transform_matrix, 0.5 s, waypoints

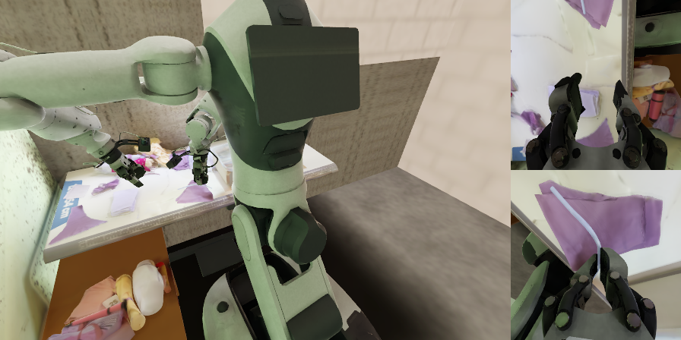R 234 161 40, -2 14 -99, 81 -57 -10, 2. L 233 374 132, -5 -44 -90, -99 11 0, 41. Camera -576 353 629, 73 -41 -55, -49 -87 0
right matrix: 0.582 0.813 -0.016 0.234 0.806 -0.574 0.145 0.161 0.109 -0.097 -0.989 0.040; gripper: 0.002
left matrix: -0.099 -0.994 -0.048 0.233 -0.893 0.110 -0.436 0.374 0.439 0.000 -0.899 0.132; gripper: 0.041

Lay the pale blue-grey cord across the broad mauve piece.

right matrix: 0.579 0.815 -0.024 0.232 0.809 -0.570 0.147 0.161 0.106 -0.104 -0.989 0.019; gripper: 0.018
left matrix: -0.098 -0.994 -0.047 0.233 -0.893 0.109 -0.436 0.374 0.439 -0.001 -0.899 0.132; gripper: 0.040
